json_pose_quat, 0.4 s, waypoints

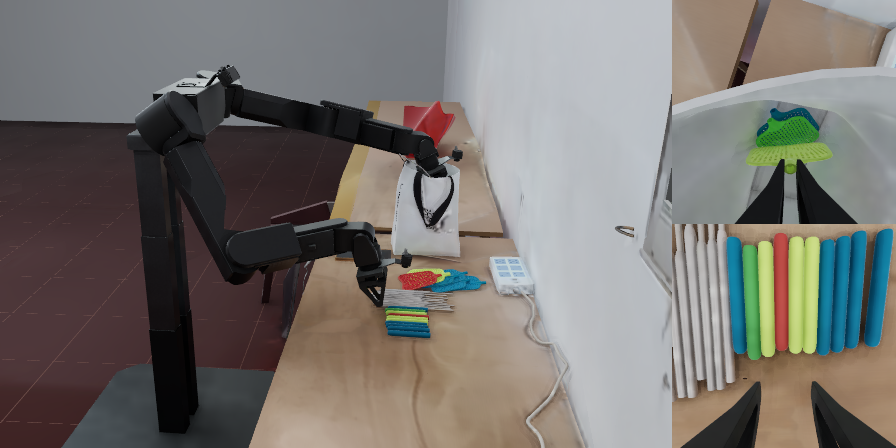R 510 -201 54, 26 -1 -97, -1 -100 1, 38. L 666 279 188, 35 14 -93, 31 -95 -2, 9. Camera 573 -1763 821, -10 93 -34, 99 11 0
{"right": {"position": [0.510, -0.201, 0.054], "rotation": [0.005, 0.991, -0.005, 0.132], "gripper": 0.038}, "left": {"position": [0.666, 0.279, 0.188], "rotation": [0.041, -0.969, -0.154, -0.188], "gripper": 0.009}}

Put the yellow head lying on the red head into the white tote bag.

{"right": {"position": [0.508, -0.198, 0.052], "rotation": [0.003, 0.991, -0.004, 0.134], "gripper": 0.040}, "left": {"position": [0.668, 0.273, 0.188], "rotation": [0.033, -0.969, -0.155, -0.190], "gripper": 0.005}}
